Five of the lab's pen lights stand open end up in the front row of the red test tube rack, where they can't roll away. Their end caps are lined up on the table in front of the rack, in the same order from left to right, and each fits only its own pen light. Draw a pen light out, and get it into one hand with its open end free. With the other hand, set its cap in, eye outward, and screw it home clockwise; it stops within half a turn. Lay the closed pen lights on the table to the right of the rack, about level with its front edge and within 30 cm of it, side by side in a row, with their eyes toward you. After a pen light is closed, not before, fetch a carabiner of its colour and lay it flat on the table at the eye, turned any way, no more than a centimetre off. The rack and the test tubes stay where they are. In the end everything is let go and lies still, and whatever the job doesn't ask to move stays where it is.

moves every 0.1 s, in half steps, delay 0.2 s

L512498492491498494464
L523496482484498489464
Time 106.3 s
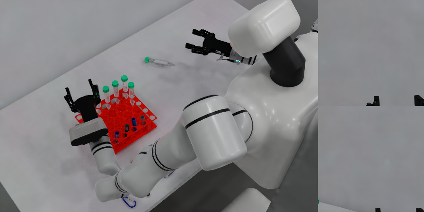C553 R529743508407497537537497593064e608699455 L443732445462487592592489537064e495694361

L533484475471496483476e376356604
L540468468461494479494e395342604
L552462458455492476500e419340596
L559460453452492473500e443344585
L561464452452492471500e463354573
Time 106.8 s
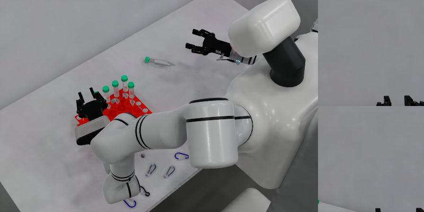C553 R529743508407497537537497593064e608699455 L451735440460508591590486541029e482677373

L558472455454492474500e480370557
L551484462459494477500
L544498467465496480500
L540506466467496480500
L542510467467496480500
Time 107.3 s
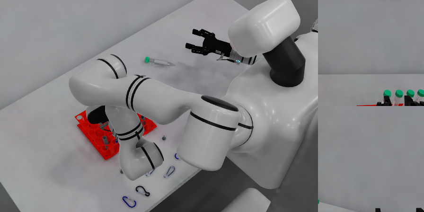C553 R529743508407497537537497593064e608699455 L466733428462553576584485552029e477647387

L542512469465494482500
L542516469465494482500
L544516471467496480500
L542518471467496480500
L542520471467496480500
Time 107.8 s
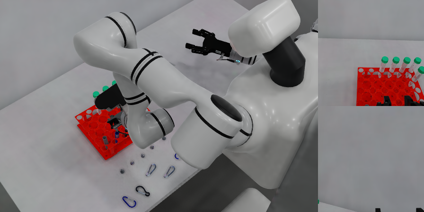C553 R529743508407497537537497593064e608699455 L476737419470578556579487560029e483628392

L542522471467496480500
L539522472467496480500
L541522473467496480500
L525510486482498489500
L522510488483500491500
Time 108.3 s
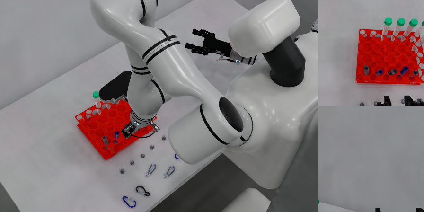C553 R529743508407497537537497593064e608699455 L487744410485595527574493567029e492614394

L526516480478498488500
L527516482478498488500
L515508493489498494500
L514508492491498494500
L514508490489498494500
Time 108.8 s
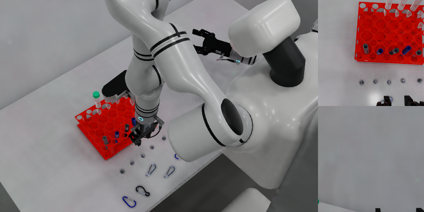C553 R529743508407497537537497593064e608699455 L492747406493599512572497569029e497611396

L514508490489500494500
L512508492491500494500
L512508492493498495500
L512506492493498495500
L512508490491498494500
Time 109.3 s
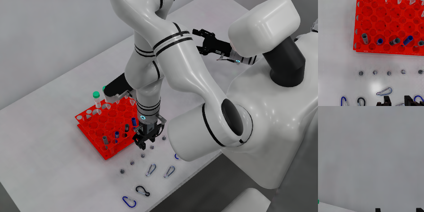C553 R529743508407497537537497593064e608699455 L495749404497600505572499570029e499612397

L507506493492500497500
L503502496
hold
hold
hold
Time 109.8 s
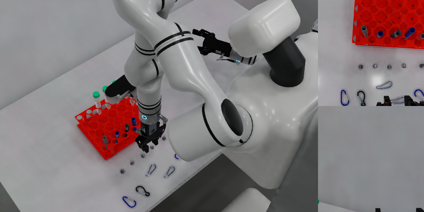C553 R529743508407497537537497593064e608699455 L497750403500600500572500570029e499613398

hold
Le489500494
Le478502488
Le467502482
Le452506473
Le432510462
L499500506e415518449
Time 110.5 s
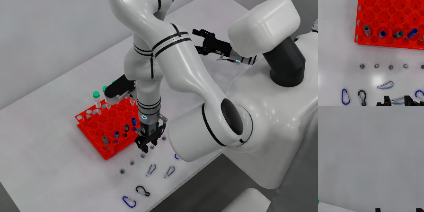C553 R529743508407497537537497593064e608699455 L497750402500600499571501571029e496613397

L494500509e401526438
L485500516508500503500e393536429
L476498524509498506500e390546422
L468498531511498508500e393554416
L462498534512496510500e403562418
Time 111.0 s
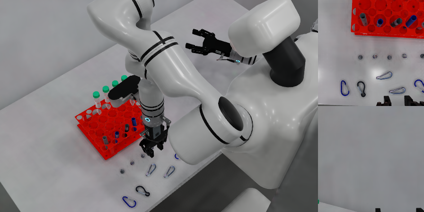C553 R529743508407497537537497593064e608699455 L502750399505600495573500569029e486617390

L460498530512494510500e422562426
L466500519509494508500e443558439
L479500515505494505500e460556450
L481500517507492505500e467558456
L477502518507492507500e473560457
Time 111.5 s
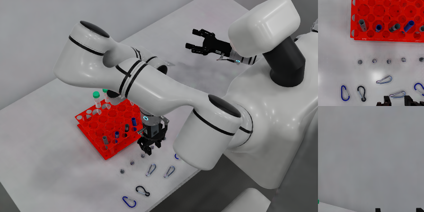C553 R529743508407497537537497593064e608699455 L500750400503600497574500567029e470629376

L479502519507492507500e480556462
L480502521509492506500
L483502515508492503500
L488500512504496503500
L492498509
